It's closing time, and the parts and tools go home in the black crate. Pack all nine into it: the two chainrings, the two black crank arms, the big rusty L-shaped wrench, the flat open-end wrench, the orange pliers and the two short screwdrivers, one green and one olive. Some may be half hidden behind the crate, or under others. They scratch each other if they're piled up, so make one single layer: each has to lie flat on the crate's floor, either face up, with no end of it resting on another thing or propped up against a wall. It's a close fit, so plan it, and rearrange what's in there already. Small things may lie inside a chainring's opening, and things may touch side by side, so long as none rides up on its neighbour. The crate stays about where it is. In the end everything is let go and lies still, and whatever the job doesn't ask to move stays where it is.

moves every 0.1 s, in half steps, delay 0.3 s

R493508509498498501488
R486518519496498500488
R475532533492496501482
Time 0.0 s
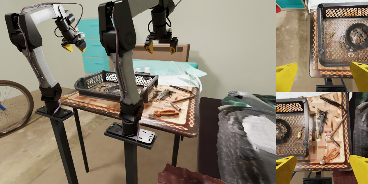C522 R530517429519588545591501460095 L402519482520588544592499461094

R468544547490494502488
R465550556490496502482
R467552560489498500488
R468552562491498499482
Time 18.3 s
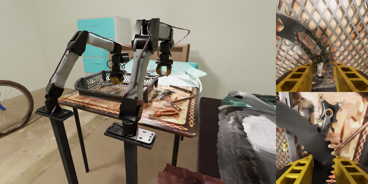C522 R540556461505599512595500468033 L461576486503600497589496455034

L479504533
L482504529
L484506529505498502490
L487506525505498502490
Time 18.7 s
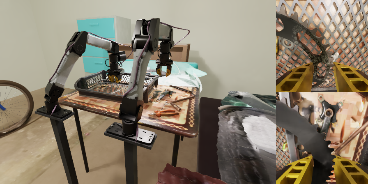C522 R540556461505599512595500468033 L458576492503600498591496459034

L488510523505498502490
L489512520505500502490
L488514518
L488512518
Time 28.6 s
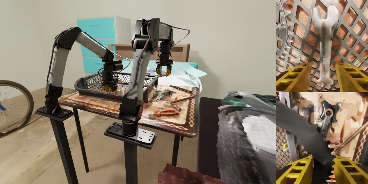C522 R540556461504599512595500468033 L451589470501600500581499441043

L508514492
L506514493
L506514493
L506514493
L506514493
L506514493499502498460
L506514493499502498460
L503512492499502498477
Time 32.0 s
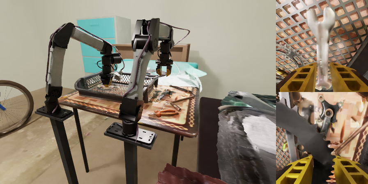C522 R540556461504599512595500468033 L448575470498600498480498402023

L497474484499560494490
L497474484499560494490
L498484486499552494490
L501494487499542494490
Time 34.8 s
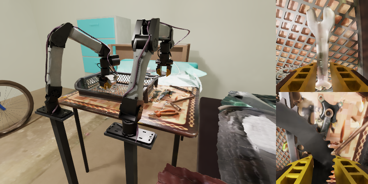C522 R540556461504599512595500468033 L447579469499600499434498425023

L502496495
L502496495
L502496495
L500496496
L501496497
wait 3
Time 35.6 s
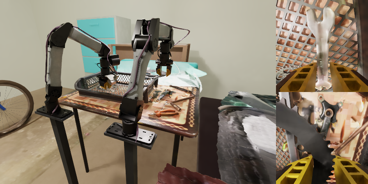C522 R540556461504599512595500468033 L447578469500600498434499425023

L499510494
L501522491
L501532491
L504534494
L507526501
L508526503
L508528503
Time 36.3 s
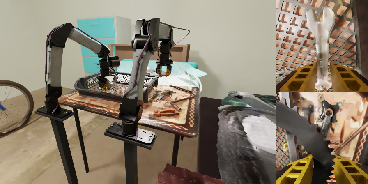C522 R540556461504599512595500468033 L446582467499600497433497426023

L505528502
L504528500
L504530500
L504530498
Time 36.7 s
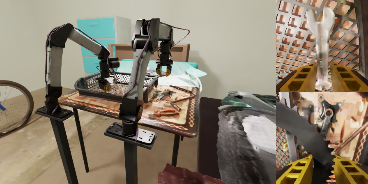C522 R540556461504599512595500468033 L446583467500600498433499426023

L502530499
L502530499
L502530499
L501528497
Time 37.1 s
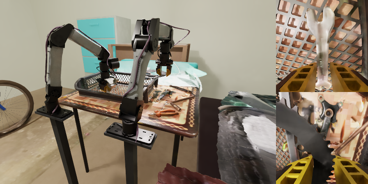C522 R540556461504599512595500468033 L447584468501600499433500426023

L501528497
L498528496
L498526496
L498526496
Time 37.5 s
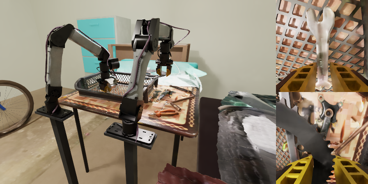C522 R540556461504599512595500468033 L447584468502600500433501426023

L498526496
L498526496
L498526496
L498526496
L498526496
L498522496
L501512497
L503502501
hold
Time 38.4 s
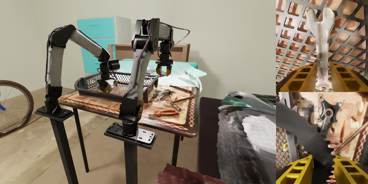C522 R540556461504599512595500468033 L446587467500600498433498426023

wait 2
R489494505 L501496502500500500514
R476488510500502500490 L501494502500500500509
R456488519 L501470502500500500507
R434486529 L501446502
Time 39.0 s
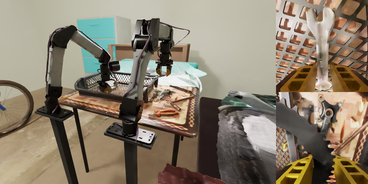C522 R540556461504599512595500468033 L447588467500600498433498426028

R427492532500504500490 L496418502502496499500
R431494527500506500490 L490400502504490498500
R449494522500510500490 L484398498504488498500
R447494523499510498490 L464414498504474500500
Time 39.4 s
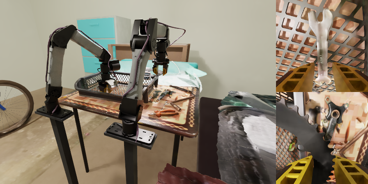C522 R531554465503599512595500469033 L447584468499600498433498426031

R438496529499510498490 L448434496505460502500
R425502532499510498490 L432450499506450504500
R419506535497510499490 L426456501508444503500
R427520532497510499490 L423462503511442504500
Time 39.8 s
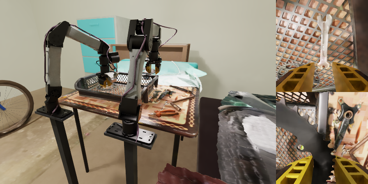C522 R522553469503599513595501467033 L446573467501600499440500420031

R437532530498512496490 L425464504511440504500
R455556522498510496490 L426464506512440502500
R469576520500510496490 L428466505512440502500
R484590522498508496490 L428466505512440502500
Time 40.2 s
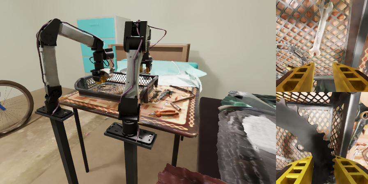C522 R508555475502599512594502467033 L436568467501600502464502407031

R492590532502508495490 L428466505513442501500
R498582540507506495490 L428466505513442501500
R501576539507504495490 L425468504513442501500
R504560533505502496490 L427468503513442499500
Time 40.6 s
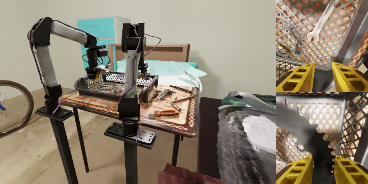C522 R503567476502600509593501464033 L427564468501600506493506400031

R506548528505502496490 L427468503513440499500
R505532517504502494490 L429468502513442499500
R504520509 L429468502513442499500
R504514505 L429470502512442497500
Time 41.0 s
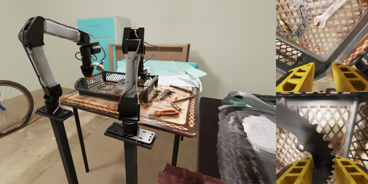C522 R503577481502599511593502463033 L418560468501599511521511403031

R503512503 L429470502514442496500
R503512501 L431470501514442496500
R502512499 L432470499514444496500
R502512499 L431470501514444496500
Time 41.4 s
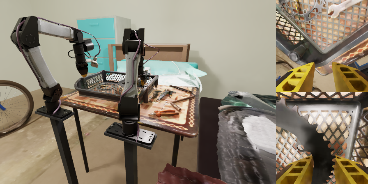C522 R503578482503599513593502463033 L409556469501599516549513414031

R502512499 L431470501514444496500
R502512499 L433470501513444494500
R502512499 L433468501515444494500
R502512499 L434466503516446491500
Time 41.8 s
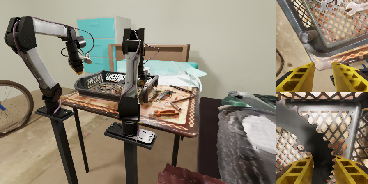C522 R503578482503599513593502463033 L400552469500598520572514432031

R501512497 L436462504518446490500
R499508498 L441460504518448490500
R499506498 L444458507519448489500
R499504498 L443456509521448489500
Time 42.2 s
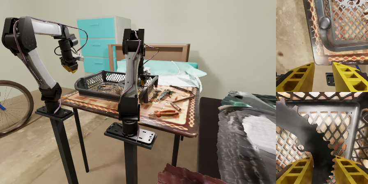C522 R503579482504599513593501463033 L390550469497597523589513456031

R499504498 L443454509520448487500
R499504498 L447454508520452487500
R499504498 L454456509519458489500
R499504498 L462462508518464492500
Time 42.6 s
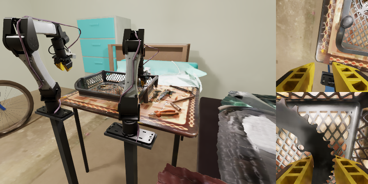C522 R504579482505599512593501462033 L381547469496596527598508483031

R499504498 L476468506514476496500
R499504498 L478470505514480496500
L478470505514482496500
L474470505513480499500
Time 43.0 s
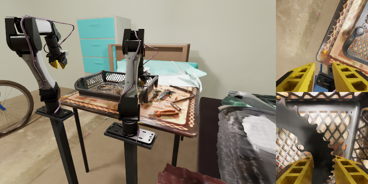C522 R503579482505599512593500462033 L375544470496595531600503503031

L476472506513482499500
L477472508513484499500
L475472507513482499500
L479474507512486502500
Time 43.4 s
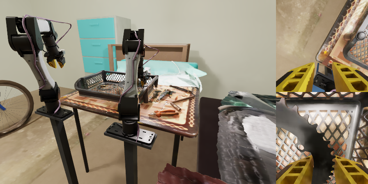C522 R503579482505599512593500462033 L373542470497594533599500512031

L485476506510490502500
L490478507508494503500
L490478507508496503500
L488480507509496505500
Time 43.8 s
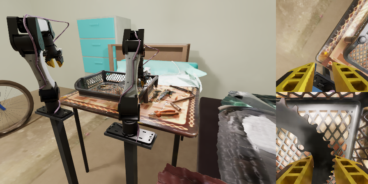C522 R503580482505599512593500462033 L371542470496594534598497518031

L489482505509496505500
L489482505507498506500
L489482505507498506500
L489482505507498506500
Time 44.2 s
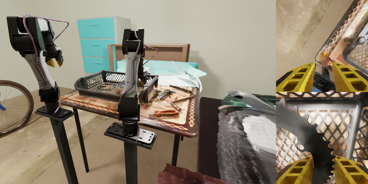C522 R503580482505599512593500462033 L371541470497594534598497519031

L489482505507498506500
L489482505507498506500
L489484505507498506500
L491488504506498504500
L492492501
L494492502
L496492502
L497492503
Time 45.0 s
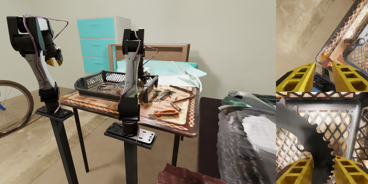C522 R503580482505599512593500462033 L370540470496593536598497520031

L497492503
L497492503
L497492503
L497492503
L497492503
L496494502
L498496501
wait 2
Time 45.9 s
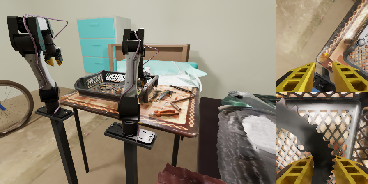C522 R503580482505599512593500462032 L370539471495593537598497520031

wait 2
R501512502
R503522503
R503532503
R504532505
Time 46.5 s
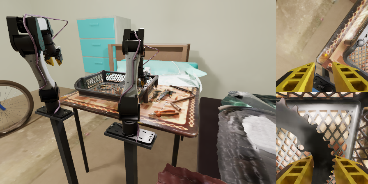C522 R503580482505599512593500462032 L370539471495593538598497520031

R504520505
R503512507
R504510509
R503508507
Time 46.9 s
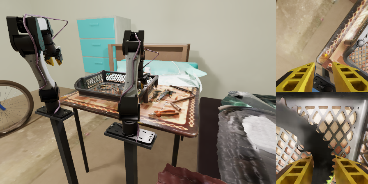C522 R503585481505599510593499462032 L370539471495592538598497520031

R504512505
R503512503
R503512503
R503510503
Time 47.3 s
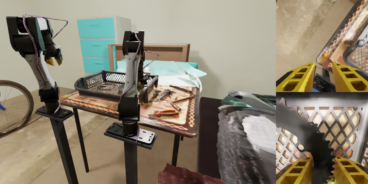C522 R503587482505599511593500462032 L370539471495592538598497520031

R503508503
R503506503
R503504503
R503502503
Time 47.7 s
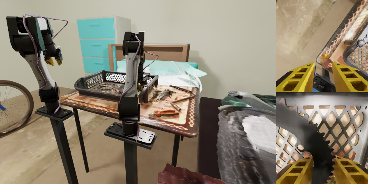C522 R503588482505599511593500462032 L370539471495592538598497520031

hold
hold
hold
hold
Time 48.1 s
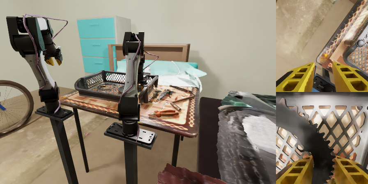C522 R503589482505599512593500462032 L370539471495592538598497520031

R502500499500500500514
R502500499500498500509
R499476498501498502507
R498452496
R499412492503500501500
R501372491
R519344483507502501500
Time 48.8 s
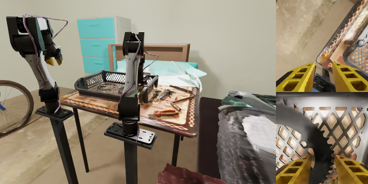C522 R503588482505599511593499462041 L370539471495592538598497520031

R536326473507504501500
R533366471
R546396460499504503500
R548420451493504505500
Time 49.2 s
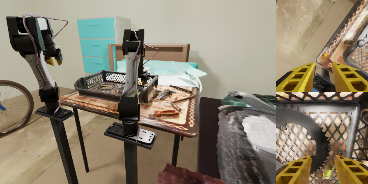C522 R505573483505599514592500462041 L370539471495592538598497520031

R562436452493506505500
R573450453495508504500
R574468450495508504500
R572472454495506504500
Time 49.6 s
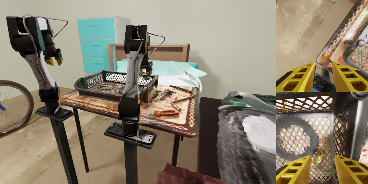C522 R514560479505599514590501457041 L370539471495593538598497520031

R571472458498506505504
R570472461500506504500
R571482463498506505505
R569492464495504504500
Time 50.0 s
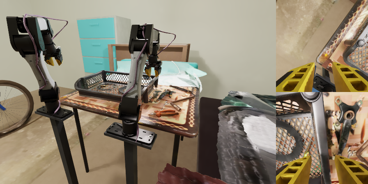C522 R528559472505599509587500451042 L370539471495593538598497520031

R561516469493504505500
R552540473490502507500
R533558479489500509500
R518566486491498508500
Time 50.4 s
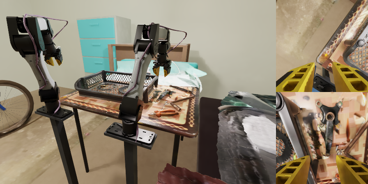C522 R541558467505600508584500445046 L370539471495593538598497520031

R508558492492498508500
R502546499496498506500
R502534504
R500530500
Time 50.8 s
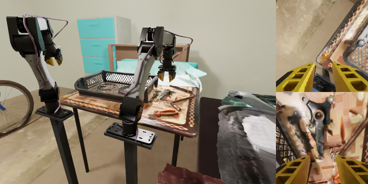C522 R546569464502600501583499444046 L370539471495593538598497520031

R499528498497500503500
R500522500
R497520499
R497520497
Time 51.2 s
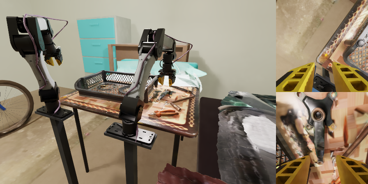C522 R546574464501600500583499445046 L370539471495593538598497520031

R494520496
R495518498498500505500
R495512498
R495508498
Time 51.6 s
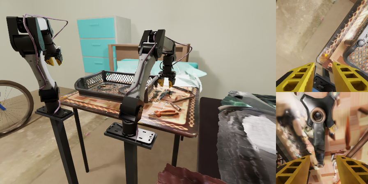C522 R546576464501600500583499445046 L370539471495593538598497520031

R495504498
R495502498
R495502498
R495502498
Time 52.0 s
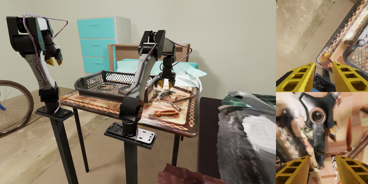C522 R546578464501600499583499445046 L370539471495593538598497520031

R495500498
R495500498
R495500498
R497498497
R497498497
R497498497
R497498497
R493518505
R490536513
R490550511
R491556504
R490548502
R492536506
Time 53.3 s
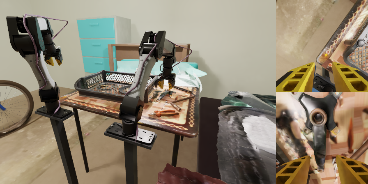C522 R546582465500600499583499444046 L370539471495593538598497520031

R493528509
R492524508
R492520506
R490518502
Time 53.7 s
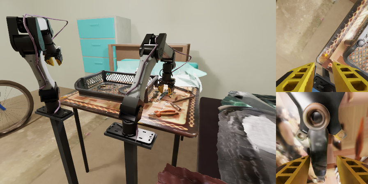C522 R546589465500600499583499444046 L370539471495593538598497520031

R490514502
R489512500
R489508500
R489506500
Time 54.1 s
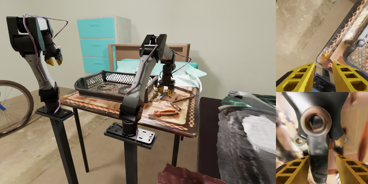C522 R546591465500600499583499444046 L370539471495593538598497520031

R488506498497500503460
R488506498497500503460
R490504498496500502472
R492504497496500502472
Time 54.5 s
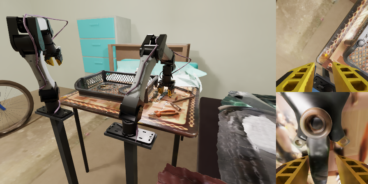C522 R546591466500600500583500444028 L370539471495593538598497520031

R492504497496500502472
R492480497500500500490
R494456496502500499490
R508414492506500498490
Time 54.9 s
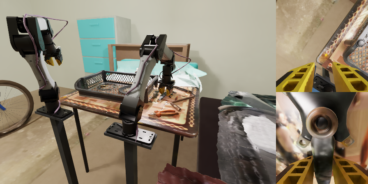C522 R546591466500600500583500444028 L370539471495593538598497520031

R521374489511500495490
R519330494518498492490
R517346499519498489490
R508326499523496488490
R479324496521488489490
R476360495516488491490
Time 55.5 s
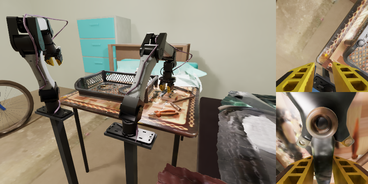C522 R548578465501600502583500444028 L370539471495593538598497520031

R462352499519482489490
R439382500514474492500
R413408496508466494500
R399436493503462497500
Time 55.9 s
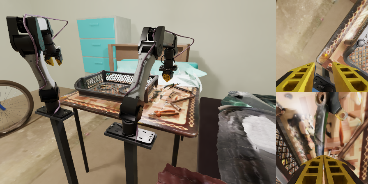C522 R547561465505599509584501446000 L370539471495593538598497520031

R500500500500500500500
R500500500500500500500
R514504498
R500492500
